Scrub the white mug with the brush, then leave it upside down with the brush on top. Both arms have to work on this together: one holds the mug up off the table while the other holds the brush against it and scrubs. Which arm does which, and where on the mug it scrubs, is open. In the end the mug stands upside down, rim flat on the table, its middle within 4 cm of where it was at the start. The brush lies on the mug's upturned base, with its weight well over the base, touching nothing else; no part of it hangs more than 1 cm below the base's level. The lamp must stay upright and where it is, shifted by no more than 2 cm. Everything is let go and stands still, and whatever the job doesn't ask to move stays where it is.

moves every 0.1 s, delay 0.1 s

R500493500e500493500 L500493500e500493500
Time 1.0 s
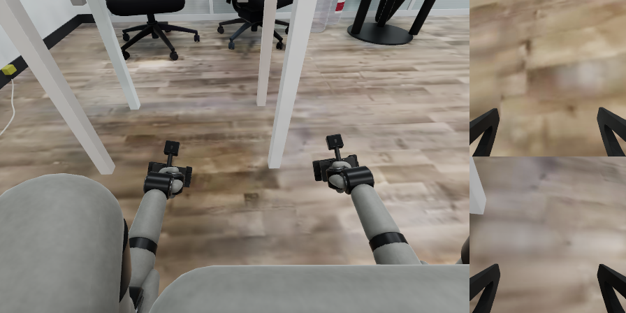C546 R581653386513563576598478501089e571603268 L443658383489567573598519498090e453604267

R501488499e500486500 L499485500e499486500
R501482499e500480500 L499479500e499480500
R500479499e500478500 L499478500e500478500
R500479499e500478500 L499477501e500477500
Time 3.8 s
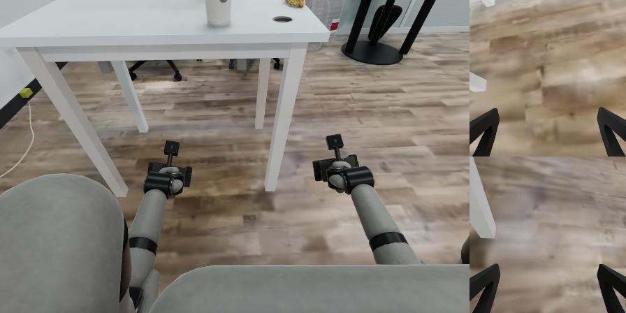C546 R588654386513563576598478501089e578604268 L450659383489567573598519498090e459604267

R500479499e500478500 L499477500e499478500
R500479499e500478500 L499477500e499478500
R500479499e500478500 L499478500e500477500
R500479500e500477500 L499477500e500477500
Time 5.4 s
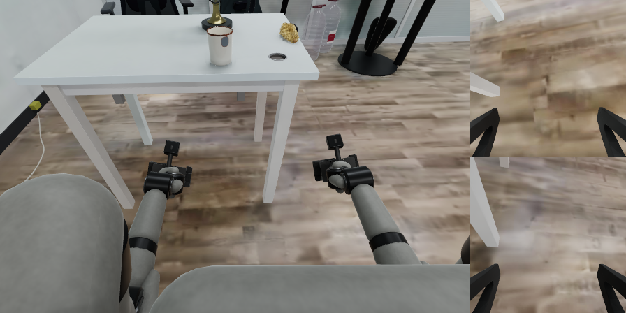C546 R581647390513563576598478501089e572597272 L443652387489567573598519498090e453597270

R500478499e500478500 L499478500e500477500
R500478500e500478500 L499477500e499477500
R501478500e500478500 L499477500e499477500
R500478500e500478500 L499477500e500477500
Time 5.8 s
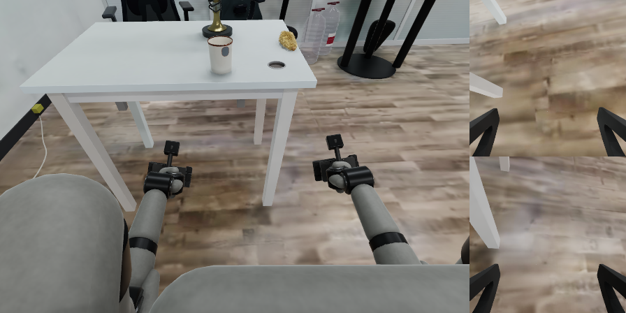C546 R583649386514563576598478500089e573599267 L445654383490567573598519497090e454599267

R500478499e500477500 L499477500e500477500
R500478499e500478500 L499477500e499477500
R500479499e500478500 L499477500e499477500
R500479500e500478500 L499478500e500478500
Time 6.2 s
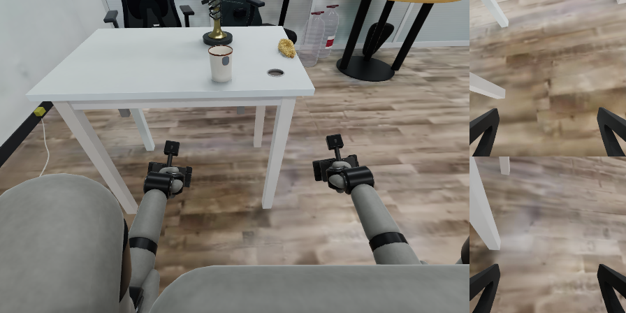C546 R584654387513563576598478502089e574604268 L446659383489567573598519498090e456605266

R500478500e500477500 L499478500e500477500
R500478500e500477500 L499477500e499477500
R501478499e500478500 L499476501e499477500
R501478499e500478500 L499477500e499478500
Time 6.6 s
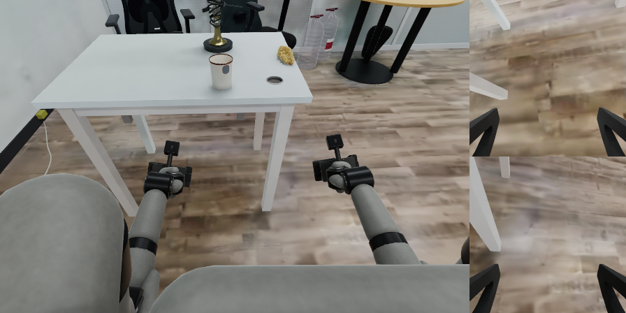C546 R587654387514563576598478501089e576604268 L448659384489567573598519497090e458605267

R500485499e500484500 L499484500e500484500
R500491500e500490500 L499491500e500490500
R500496500e500495500 L499495500e500495500
Re500497500 L499497500e500497500
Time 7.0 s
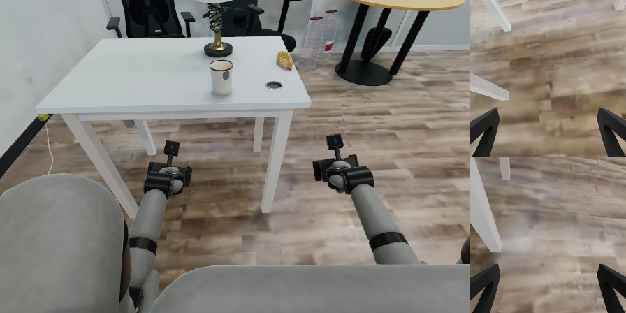C546 R583652386513563576598478501089e573602267 L445656382489567573598519498090e455602266

Re500498500 L499497500e500497500
Re499498500 L499498500e500497500
L499498500
hold
L499498500
L499498500
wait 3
R500492500e500492500 L500492500e500491500
R500485500e500485500 L500485500e500484500
R500480500e500479500 L500480500e500479500
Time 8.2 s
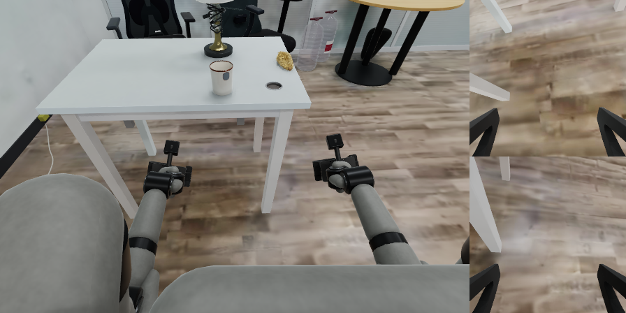C546 R583651386513563576598478501089e573601267 L445655382489567574598519498090e454601266

R501478500e500478500 L500478500e500478500
R501478500e500478500 L500478500e500478500
R500478500e500478500 L500479499e500478500
R500478500e500477500 L500478500e500477500
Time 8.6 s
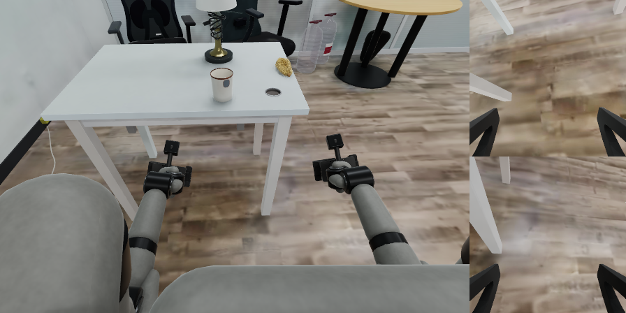C547 R589652388513563576598478502089e580603270 L451657384488567573598519498090e461603268

R500478500e500477500 L500477500e500477500
R501478500e500477500 L500478500e500477500
R501478500e500478500 L500478500e500478500
R500478500e500478500 L500478500e500478500
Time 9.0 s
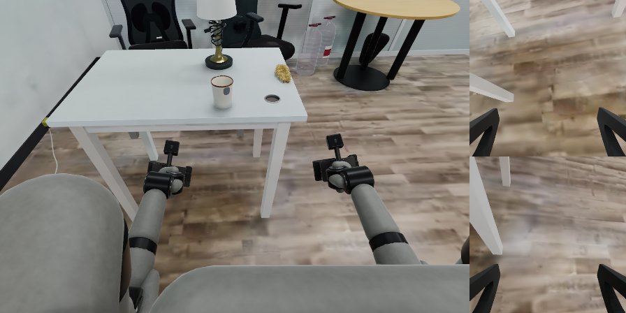C546 R581651385513563576598478501089e572601267 L443655382489567573598519498090e453601266

R501478499e500478500 L500478500e500478500
R501478499e500477500 L500478500e500477500
R500478500e500477500 L500477500e500477500
R500478500e500477501 L500478500e500477500
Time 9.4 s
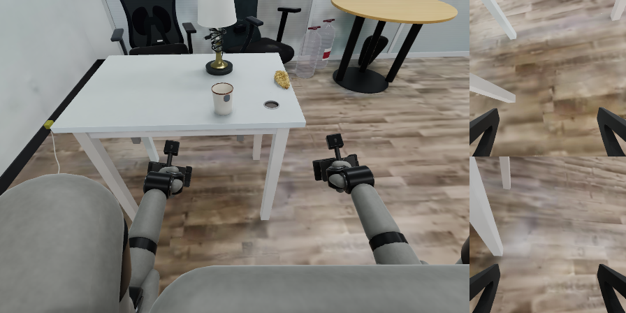C546 R584651386513563576598478501089e574602267 L446656382489567573598519498090e455602266

R501478500e500477500 L500478500e500478500
R501478500e500478500 L500478500e500478500
R500478500e500478500 L500478500e500478500
R500478500e500477500 L500478500e500478500
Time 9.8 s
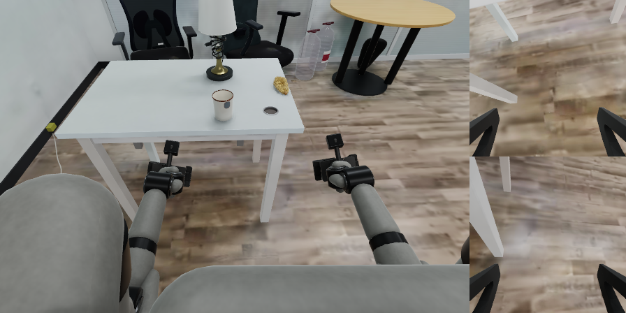C546 R581652389513563576598478502089e572602270 L443657385489567573598519498090e453603269

R501478500e500477500 L500478500e500477500
R501478500e500477500 L500478500e500477500
R501479500e500477500 L500478500e500478500
R501479500e500477500 L500478500e500478500
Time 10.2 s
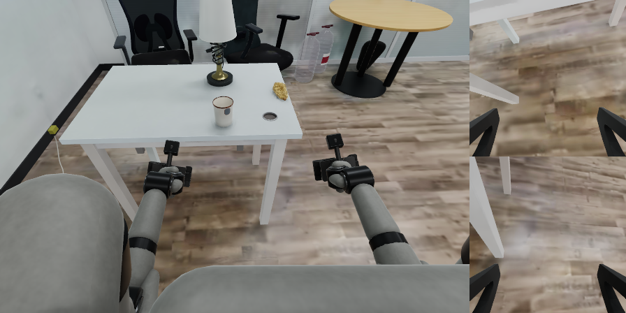C546 R581650383512563576598478503089e574601264 L443655377488567573598519499090e455601261

R500479500e500478500 L500478500e500478500
R500478500e500477500 L500478500e500478500
R500478500e500477500 L500478500e500477500
R501479499e500477500 L500478500e500477500
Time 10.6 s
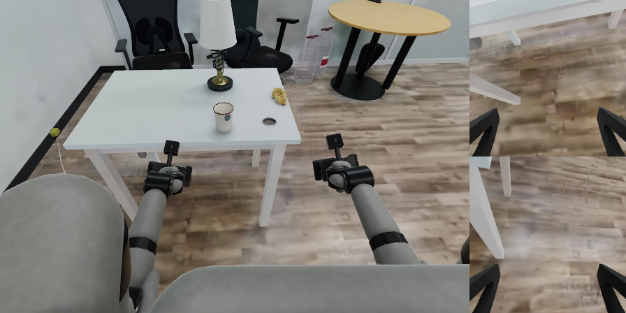C546 R584652387514563576598478500089e573603268 L446657384489567574598519497090e454603268

R501484500e500483500 L500484500e500483500
R500491500e500491500 L500491500e500491500
R500497500e500496500 L500497500e500496500
Re500498500 L500498500e500498500
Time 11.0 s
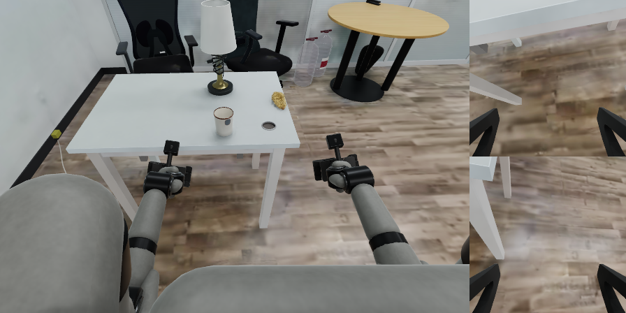C546 R582652386513563576598478502089e573602268 L444657382488567573598519498090e454603265

Re500498500 Le500498500
Re500498500 Le500498500
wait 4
R493496497498496499500 L502494497501504498500
R485492495496493497500 L504488495502508496500
R474486493494488496500 L506483491504513495500
R469484491492485494500 L506483486504515494500
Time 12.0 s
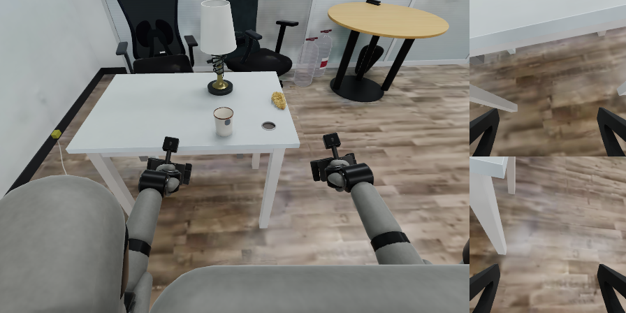C546 R579652385509567574597477509089e576603268 L447653383497565576598515491090e452603264

R482487496495490495500 L499490489502510496500
R484485497496490495500 L494486491503509496500
R477485493493487494500 L500478491505513494500
R480487495495490496500 L497483493504509497500
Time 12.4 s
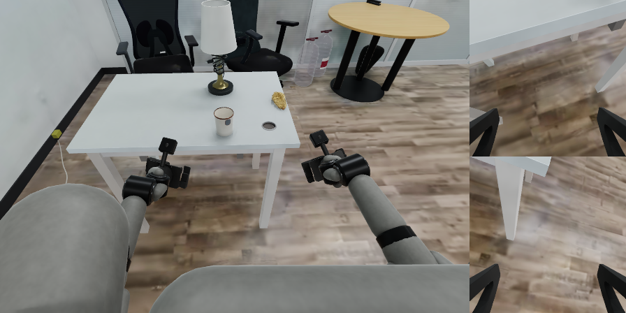C546 R569648382501573568593474527089e581600269 L451648379517561577596507473090e445602257

R483483498496490495500 L497485492504509497500
R478484493493487493500 L502481489505513493500
R480486496496490495500 L496484492504509496500
R483483498496490495500 L496484493504510497500
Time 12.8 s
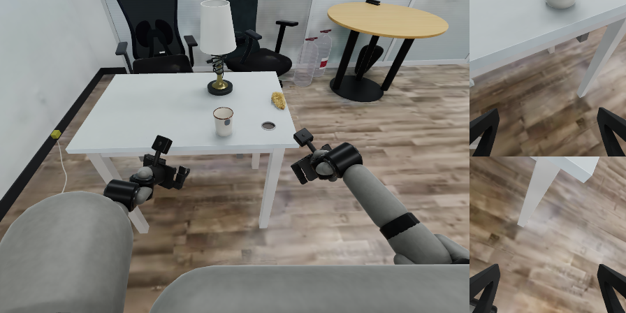C546 R558644379495579561585472544089e585596273 L452642375533555577591503458090e439600252

R479484493493488494500 L503479490505514494500
R482486496496490496500 L497483493504509497500
R483482499497490496500 L498483493504509497500
R478484494493487494500 L503480490504514493500
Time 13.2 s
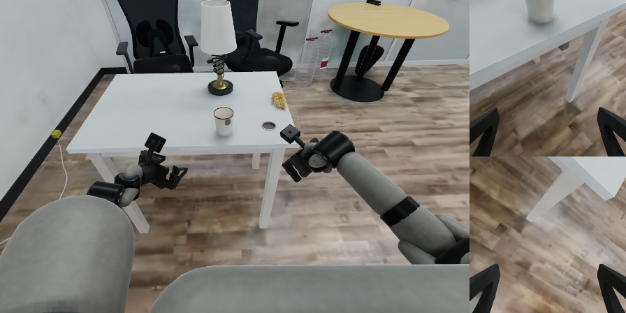C546 R550639376491584554577471557089e588590278 L454636372549549573583499445090e435598249

R482487496495490495500 L497483493504509496500
R485484500496491495500 L496483494504509497500
R478485494493488494500 L500480490505513494500
R481488495495490496500 L496484494504509496500
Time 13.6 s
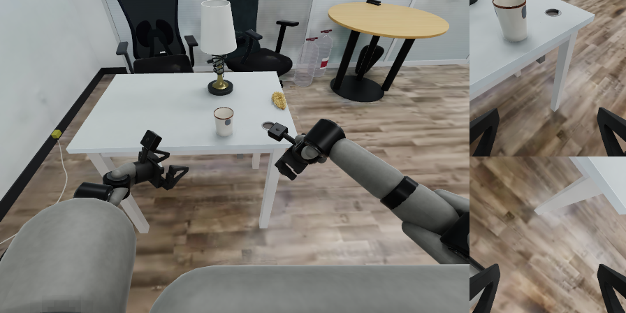C546 R541636373489589543565473571089e589582285 L457629368565540565572496430090e432596248

R484482500497491496500 L496485494504509497500
R477484495493488495500 L500480490505513494500
R480488495495490496500 L496483494504509496500
R479482499497491496500 L495483495504509497500
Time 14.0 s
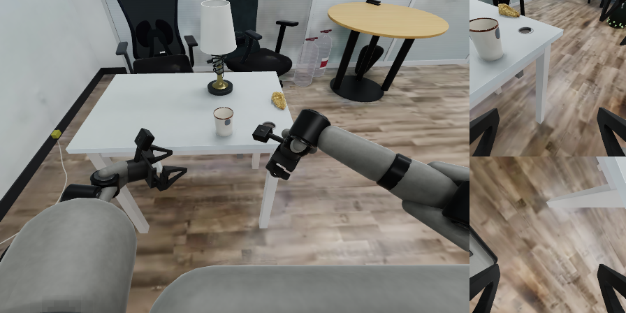C546 R533631370489593534551476583089e588572293 L459623364578532555559494420090e430595248

R474484494493488495500 L499476493505513495500
R478488495495490497500 L496481497504509497500
R477481500496490497500 L496480497505509496500
R472483494493487495500e481462520 L499477492506513494500
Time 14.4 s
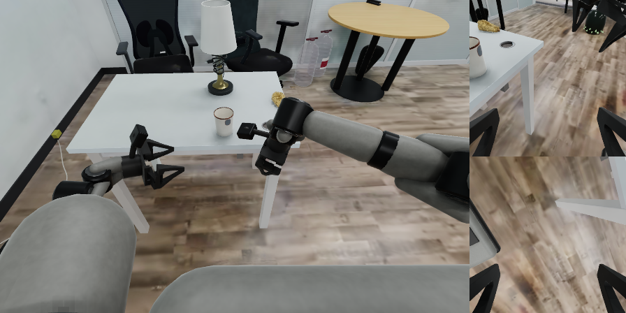C546 R525627367491596525538481590089e584563300 L461618361587524543545494411090e428593250

R478487495495490497500 L498481495505509496500
R473480499497489498500 L500480496505509496500
R474483495494487496500 L502480492505512494500
R479488495495490496500 L501483495504509496500
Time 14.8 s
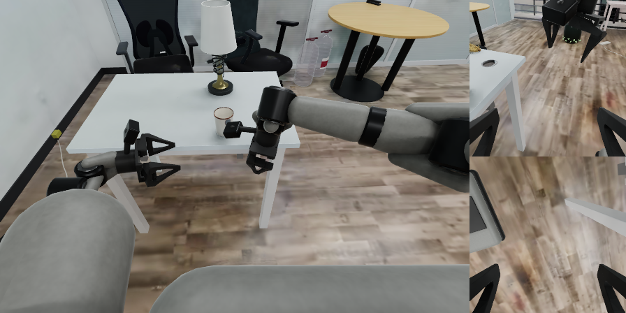C546 R517623364493599514524488596089e578552305 L461611357594515529530497405090e428592253

R478485499498491498500 L502488498503506497500
R483490497496491497500 L503492496502506497500e493490506
R484492495496492497500 L503493497502505497500e491488506
R484489498498493498500 L504497496501505499500
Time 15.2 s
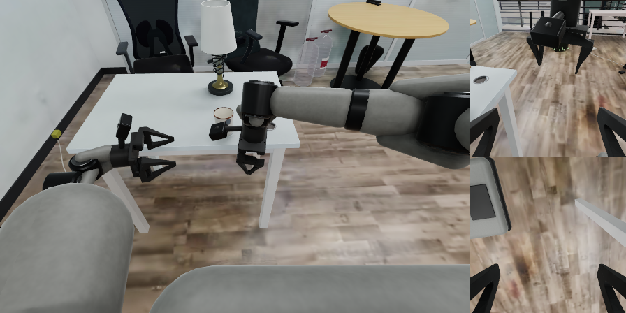C546 R509620362496600506512494599089e571545308 L461605356597510522522500402090e427590255

R488492499499494498500e487485503 L502498498500503499500
R493495500499495498500 L503500498
R493495499498496499500 L503502498e493490502
R492494499498496499500 L503503498e492488502
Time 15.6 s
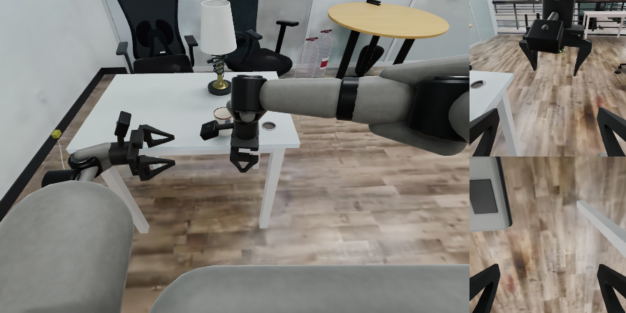C546 R505617361498600504505496600089e566540309 L462604355598508519519501402090e425588256

R492495498498496498500 L501503500
R492495498499496498500
R493496498499496499500
R496498499
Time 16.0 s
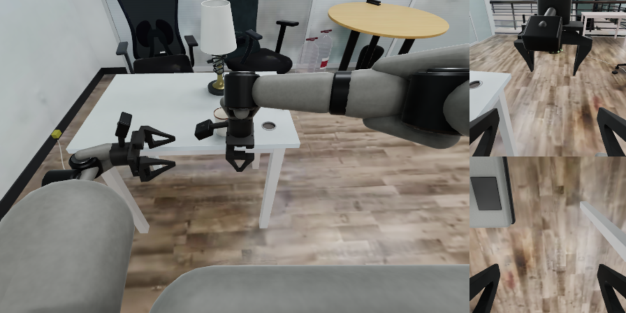C546 R502616360499600500501500600089e563538310 L462604355598508518518500402090e423586257

Le495492501
Le495492501
L498498500
L499497501
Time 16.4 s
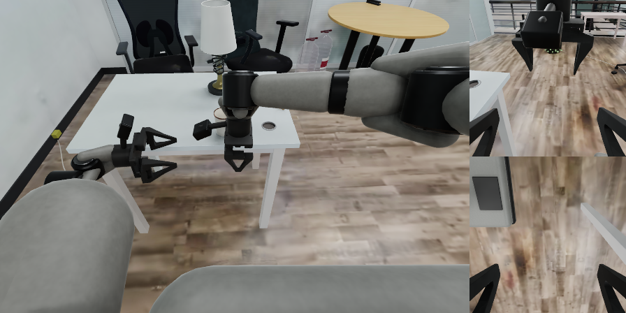C546 R502616360499600500500500600089e563538310 L462605355598508518518500402090e422585257

R500498501 L499498500
R500498501 L499498500
L499498500
hold
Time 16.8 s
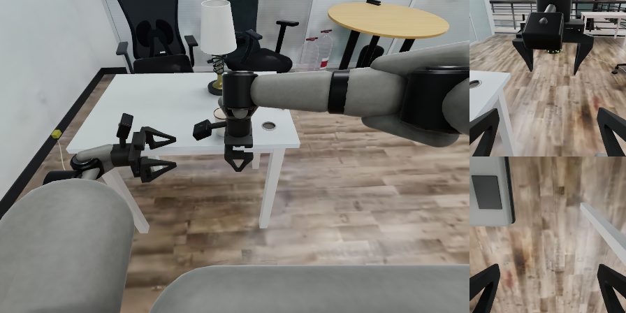C546 R502616360500600500499500600089e563538310 L462605355598508518518500402090e422584257

hold
B505501500
B510502500
B514502500
B518503500
B519504500
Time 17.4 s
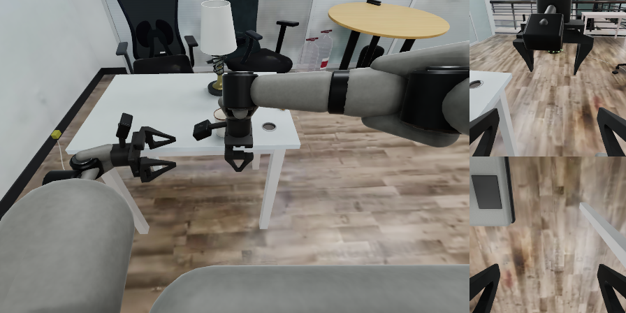C546 R502616360500600500499500600089e563538310 L462605356598508518518500402090e422584258

B519504500
B519504500
B519504500
B520504500
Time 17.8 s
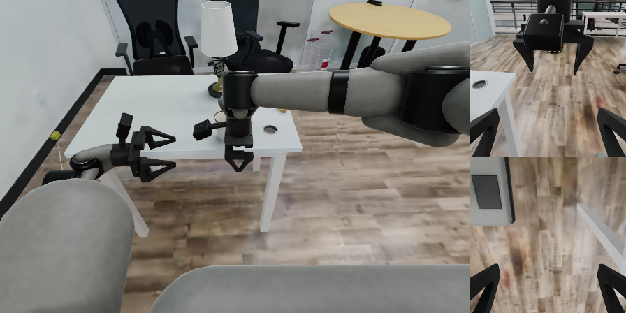C546 R502617358500600500500500600089e563538307 L462606354598508517517500401090e421585256

B520504500
B520504500
B520504500
B519504500
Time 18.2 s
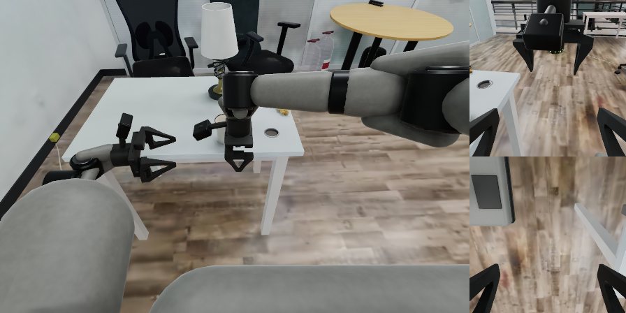C546 R501619360500600500498500600089e562541310 L462608355598508519519500402090e422587257

B519505500
B519505500
B519505500
B519504500
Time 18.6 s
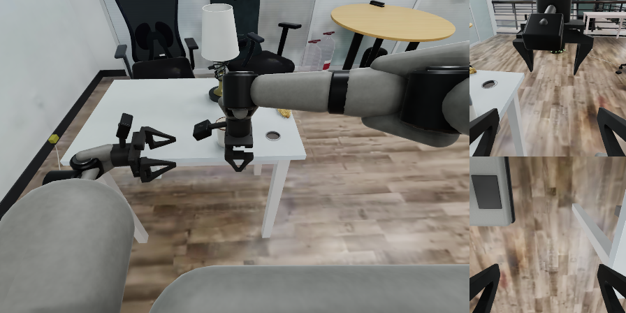C546 R501614360500600500499500600089e562535310 L461603356598508518518500402090e421582258

B519504500
B519504500
B519504500
B520504500
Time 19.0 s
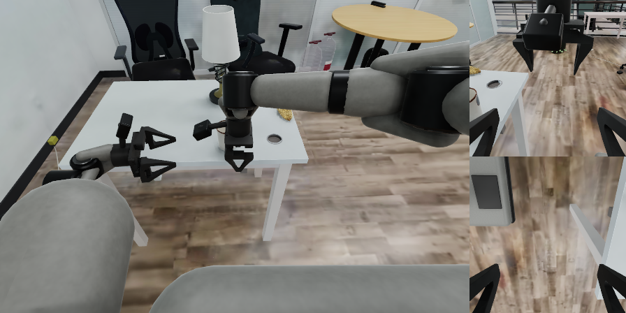C546 R501617354500600500499500600089e562538304 L461605349598508518518500402090e421585251

B520504500
B520504500
B520504500
B519504500
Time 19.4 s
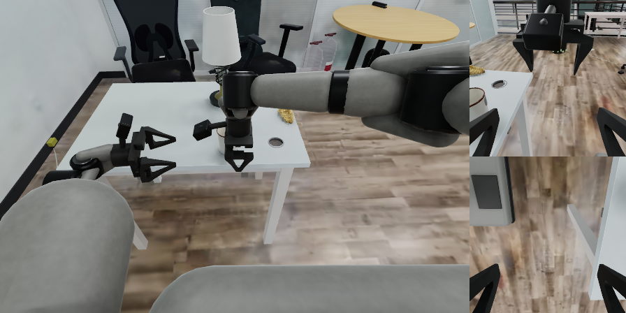C546 R503615360500600500499500600089e564536310 L464603355598508518518500402090e423583257

B519504500
B519504500
B519504500
B519504500
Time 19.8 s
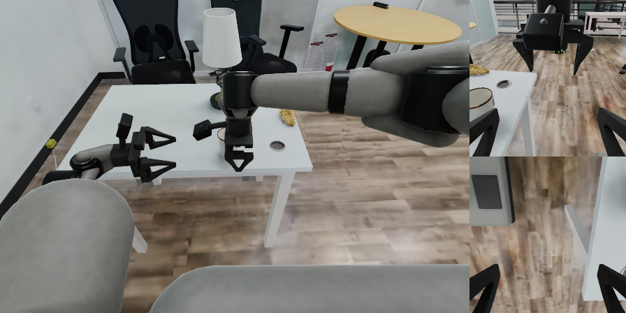C546 R503616360500600500497500600089e564537312 L463605355598508520520500402090e425584256

B519505500
B519505500
B519505500
B520504500
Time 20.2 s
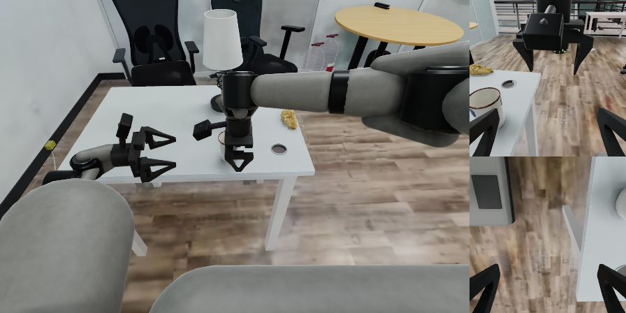C546 R501615360500600500499500600089e562536310 L461603355598508518518500402090e421583257

B520504500
B520504500
B520504500
B519504500
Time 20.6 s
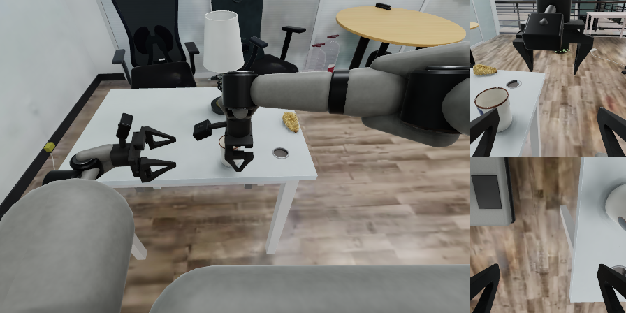C546 R502614363500600500499500600089e563536313 L462603358598508518518500402090e423582260

B519504500
B519504500
B519504500
B519504500
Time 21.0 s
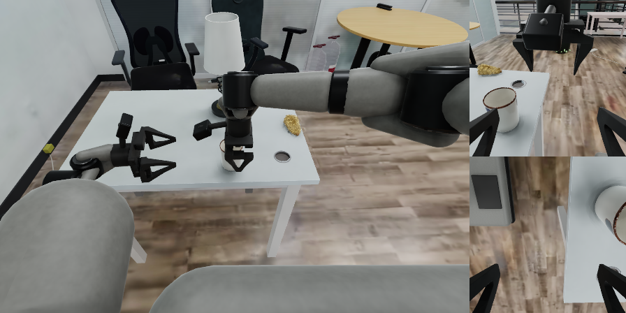C546 R501618359500600500499500600089e562539309 L462607354598508518518500402090e421586256

B519504500
B519504500
B520504500
B520504500
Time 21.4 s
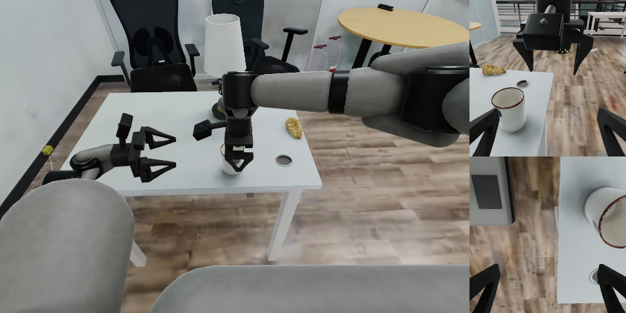C546 R501615360500600500498500600089e562537310 L461604355598508519519500402090e422583256

B520505500
B519505500
B519505500
B519504500
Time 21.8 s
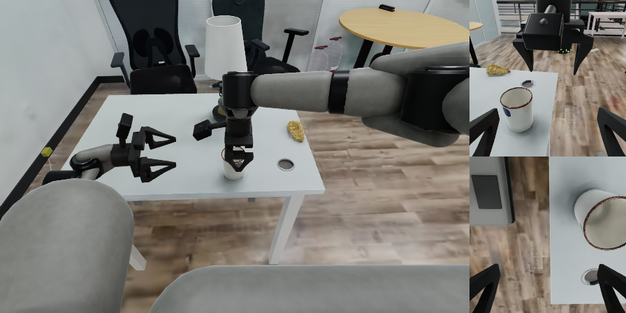C546 R501617359500600500499500600089e562538309 L462605354598508518518500402090e422585256

B519504500
B519504500
B519504500
B519504500
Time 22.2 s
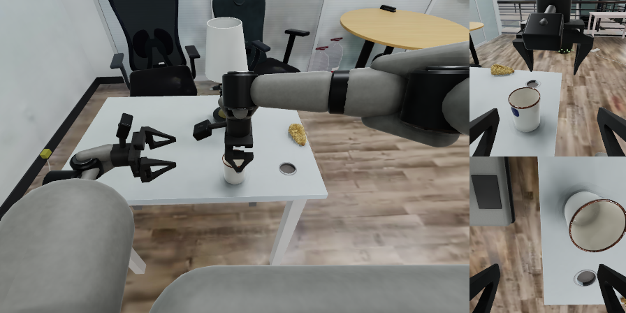C547 R500617357500600500500500600089e561539307 L460606353598508517518500402090e420585255

B520504500
B520504500
B520504500
B519504500
